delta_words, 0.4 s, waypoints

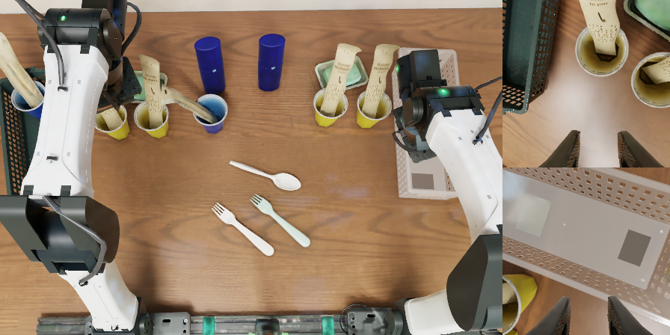R 323 743 309, 37 90 21, 30 9 -95, 25. L -262 676 350, -28 95 10, 86 20 48, 26. Camera 900, 0 95 32, 100 0 0

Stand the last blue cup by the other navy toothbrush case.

R right 0 tipaway 0 open 1 L left 120 down 3 away 27 tipaway 12 ccw 30 tipleft 4 open 1
